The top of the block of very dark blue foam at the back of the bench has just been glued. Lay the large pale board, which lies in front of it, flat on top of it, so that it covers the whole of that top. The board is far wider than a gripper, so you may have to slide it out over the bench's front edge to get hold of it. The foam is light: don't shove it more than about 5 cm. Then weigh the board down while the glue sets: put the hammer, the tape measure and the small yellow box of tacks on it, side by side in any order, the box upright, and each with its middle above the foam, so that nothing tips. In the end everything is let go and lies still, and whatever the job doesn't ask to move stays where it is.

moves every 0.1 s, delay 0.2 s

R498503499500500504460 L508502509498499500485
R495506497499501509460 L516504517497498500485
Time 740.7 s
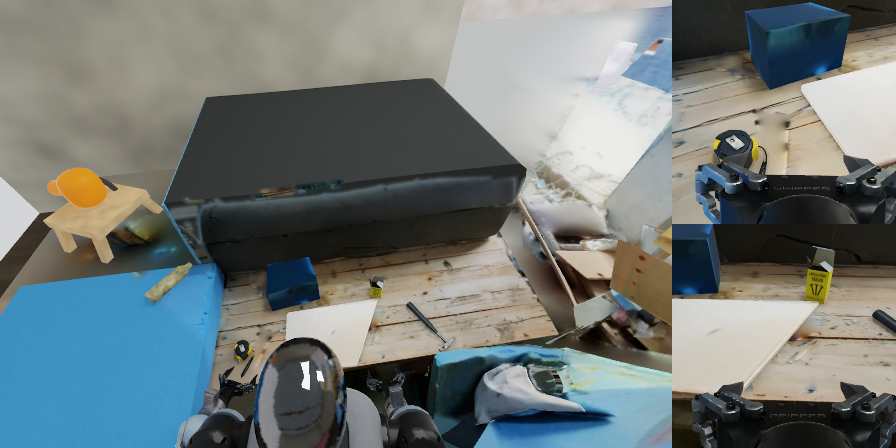C545 R535813354486559580598500517104e556738209 L401811351520558579597500475104e397733209

R495510496498501512460e519498504 L525501526497497500488
R495510496498501513469e525497506 L527502529496496500500
R495511496499500511481 L529500530496497499500
R493510496499501512490 L528500530496497499500
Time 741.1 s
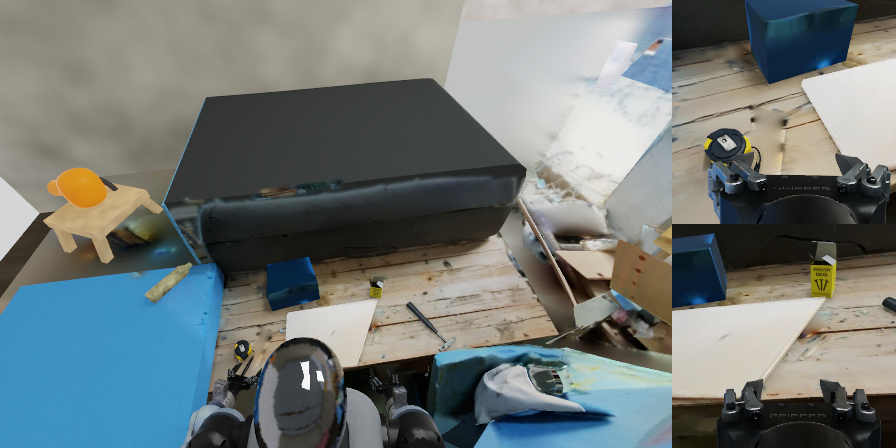C545 R532816353476557579597518516051e559738210 L409815359515565574598499481089e399741216

R495510496498501513500 L527501530496497500500
R496510496498501512500e514500506 L528501530497497500500e504527531
R496510497499501512500e517500507 L528501530497497499500e504526533
R494511496499500512500 L528503529496498499500
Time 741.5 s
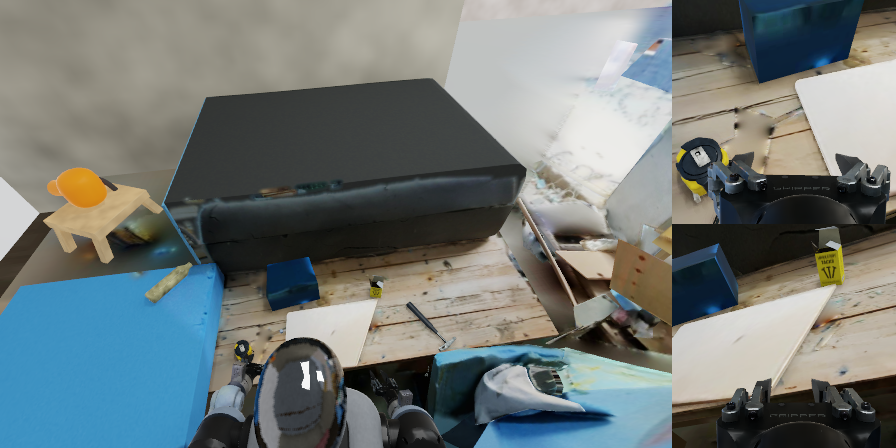C545 R530819352468554578593534514045e562738212 L417816369511569571599499486089e401751225

R493512495498501512500 L526503529496497499500
R495511496498501512500 L527503529495497500500e442500559
R495510496498501513500e506505507 L525505527495499502500e449499565
R496511497499501512500e507505508 L528504528496499501500
